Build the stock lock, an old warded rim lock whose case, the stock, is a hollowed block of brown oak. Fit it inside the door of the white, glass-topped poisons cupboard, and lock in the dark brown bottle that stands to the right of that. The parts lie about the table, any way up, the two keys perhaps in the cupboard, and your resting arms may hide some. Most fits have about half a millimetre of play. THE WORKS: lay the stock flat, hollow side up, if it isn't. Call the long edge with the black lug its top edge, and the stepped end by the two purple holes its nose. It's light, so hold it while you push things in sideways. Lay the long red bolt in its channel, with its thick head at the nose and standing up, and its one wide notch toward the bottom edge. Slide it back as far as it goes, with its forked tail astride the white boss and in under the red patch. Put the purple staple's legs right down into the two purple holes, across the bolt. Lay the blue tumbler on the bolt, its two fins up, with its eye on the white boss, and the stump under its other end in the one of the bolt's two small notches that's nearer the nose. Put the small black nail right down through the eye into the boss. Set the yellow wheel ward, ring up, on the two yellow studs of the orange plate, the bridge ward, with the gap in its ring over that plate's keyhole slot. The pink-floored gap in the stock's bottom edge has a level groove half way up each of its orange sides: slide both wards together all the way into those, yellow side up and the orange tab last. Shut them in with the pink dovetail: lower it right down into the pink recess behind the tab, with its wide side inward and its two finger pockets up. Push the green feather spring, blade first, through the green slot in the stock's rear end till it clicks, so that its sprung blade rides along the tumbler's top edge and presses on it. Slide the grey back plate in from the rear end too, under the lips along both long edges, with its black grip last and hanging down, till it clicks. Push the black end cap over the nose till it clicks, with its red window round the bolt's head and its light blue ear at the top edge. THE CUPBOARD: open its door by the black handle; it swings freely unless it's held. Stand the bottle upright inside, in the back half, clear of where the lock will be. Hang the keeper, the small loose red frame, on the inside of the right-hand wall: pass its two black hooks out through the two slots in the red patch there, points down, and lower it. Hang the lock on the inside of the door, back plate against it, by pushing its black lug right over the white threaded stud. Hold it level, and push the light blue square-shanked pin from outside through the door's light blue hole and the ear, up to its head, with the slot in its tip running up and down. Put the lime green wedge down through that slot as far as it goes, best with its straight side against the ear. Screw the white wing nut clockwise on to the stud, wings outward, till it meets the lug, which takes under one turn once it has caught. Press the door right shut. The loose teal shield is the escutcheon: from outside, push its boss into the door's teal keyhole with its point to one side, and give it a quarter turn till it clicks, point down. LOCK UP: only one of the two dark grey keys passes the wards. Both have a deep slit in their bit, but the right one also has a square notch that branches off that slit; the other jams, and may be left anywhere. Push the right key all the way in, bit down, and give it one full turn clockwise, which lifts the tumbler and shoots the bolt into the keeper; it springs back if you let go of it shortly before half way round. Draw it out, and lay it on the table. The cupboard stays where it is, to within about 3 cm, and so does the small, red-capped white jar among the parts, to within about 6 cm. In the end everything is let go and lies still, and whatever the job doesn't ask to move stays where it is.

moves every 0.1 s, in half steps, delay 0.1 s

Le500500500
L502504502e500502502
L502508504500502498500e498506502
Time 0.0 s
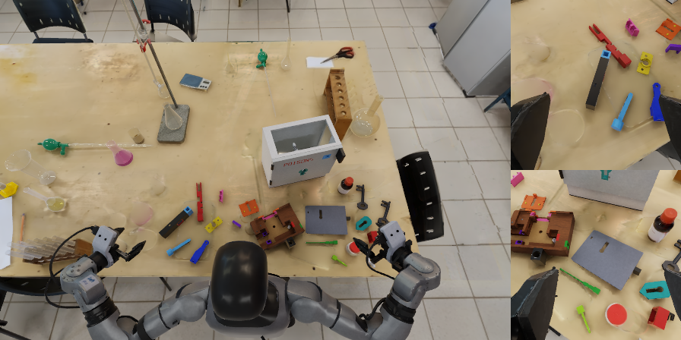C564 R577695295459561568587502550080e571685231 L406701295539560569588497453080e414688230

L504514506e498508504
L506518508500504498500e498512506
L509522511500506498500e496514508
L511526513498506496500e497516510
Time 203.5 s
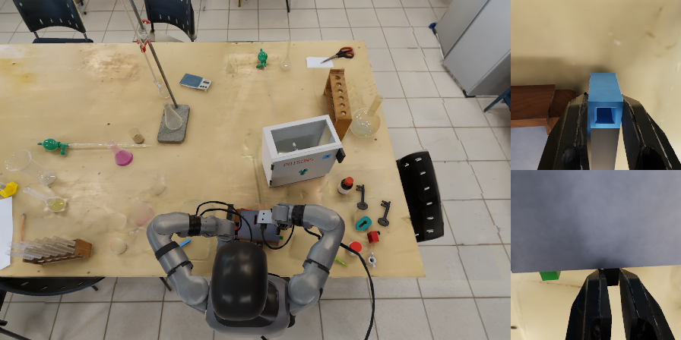C564 R524750312510600501517497598010e548680297 L470751301491600504401491509021e433681295

R480500497498494508490 L546506467489510479490
R480500497498494508490 L546506467487510479490
R478500495498494508490 L546508467487510479490
R478500497498496508490 L546506467487510479490
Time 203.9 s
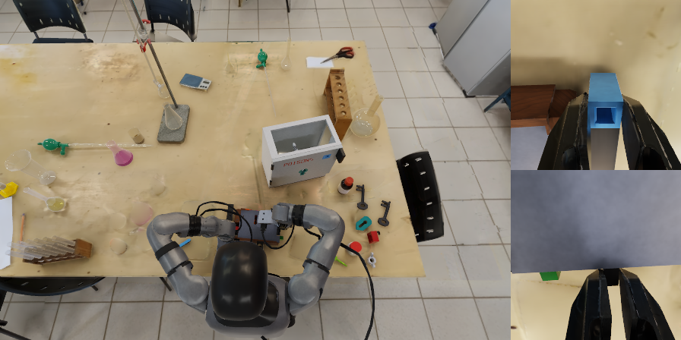C564 R524750312510600501517497598010e548680297 L470751301491600503401491509021e433681295

R478500497498496508490 L546506467489510479490
R478500497500494508490 L546506467489510479490
R478500497500494506490 L514502471489508479490
R478500497498494508490 L482498475489504479490
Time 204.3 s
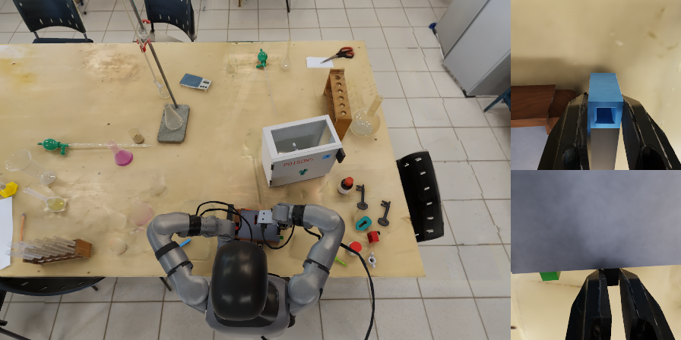C564 R524750312510599502517496598010e548680297 L470751301493600503401492509021e433681294

R478500495496496508490 L490500475491508485490
R482498497498496506490 L503502480496508496490
L513504489498506500490
L513502489
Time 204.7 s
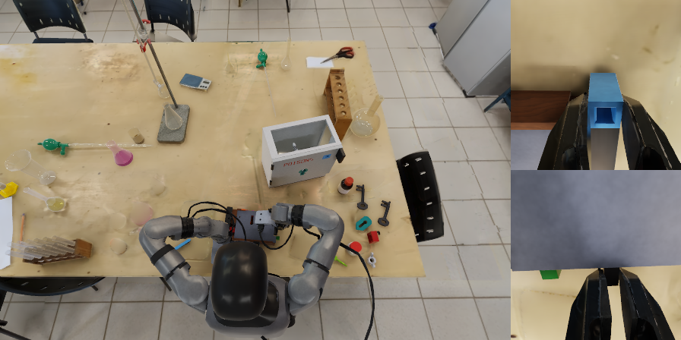C564 R520750312505600502515498599010e547680297 L469751298500600500401500510021e429680291

L511502489498504496490
L511500489498504496490
L511500489496504496490
L511500489496504496490
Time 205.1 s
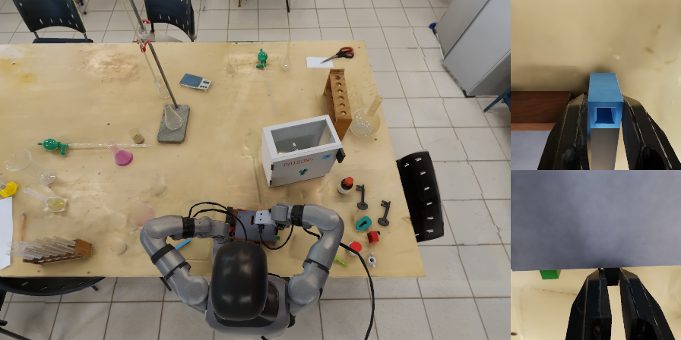C564 R521750312506600502515497599010e547680297 L469751298500600500401500510021e429680292

L510500491496504496490
L510500491
L508500492
L510500491
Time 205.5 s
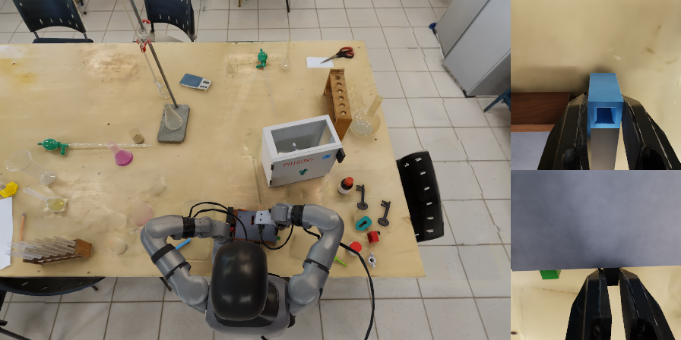C564 R521750312506600502515498599010e547680297 L469751298499600500401499511021e430680292

L510500491
L508500492
L507502490498500494490
L505504486
L511504485
L517504485
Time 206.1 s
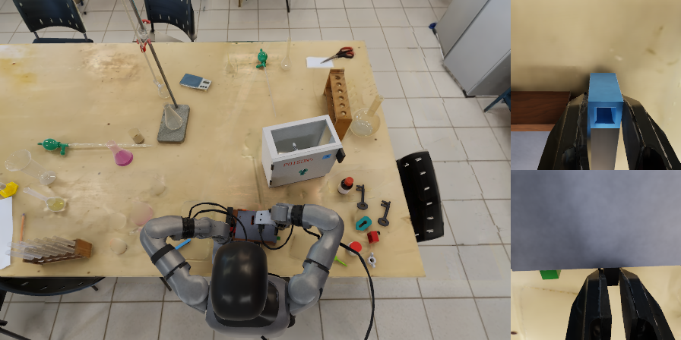C564 R521750312506600502515498599010e547680297 L469751298501600500400501510021e429680292

L521502487
L519502491
L521502491
L523502491
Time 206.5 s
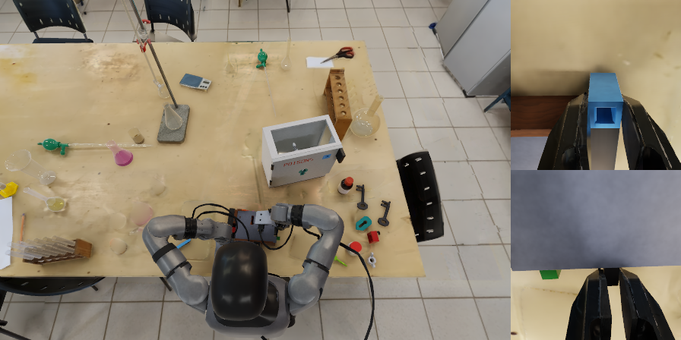C564 R521750312506600502514498599010e547680297 L471751297500600500401500511021e431681293

L519502491
L515502491
L511502491
L511502491
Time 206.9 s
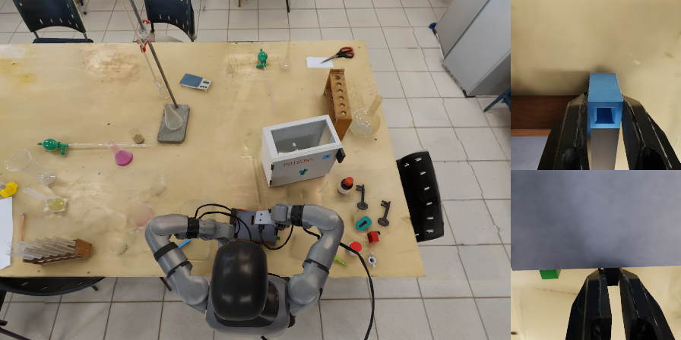C564 R521750312506600501514498599010e547680297 L473751297500600500401500511021e432681294

L508502492
L508502492
L508502492
L508502492
L508502492
L508502492
L508500492498502496514
L510500491498502496513
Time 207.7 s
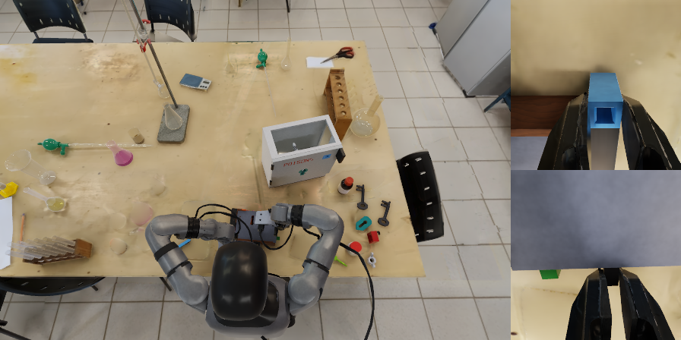C564 R521750312506600501514498599010e547680297 L473751297501600500401501511023e432681294

L506500492498502496509
L500502494
L500502494
L500500498
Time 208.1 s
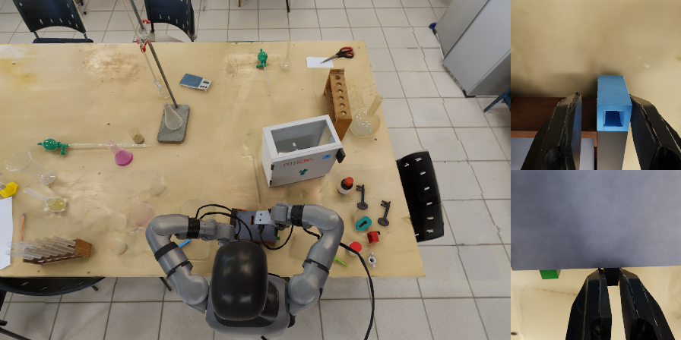C564 R521750312506600501514498599010e547680297 L475751296503600499401503512033e432681294

L500480498
L498460498
L500448500
L500446506
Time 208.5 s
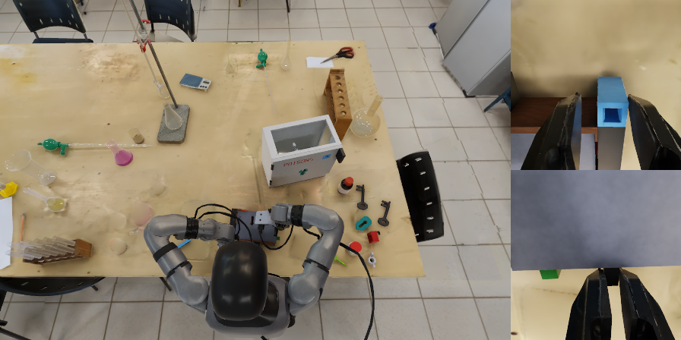C564 R521750312506600501514498599010e547680297 L475748295503600498401503512033e431680293

L491466525502498492500
L481484545501496482500
L474498562501496476500
L472502564501498476500
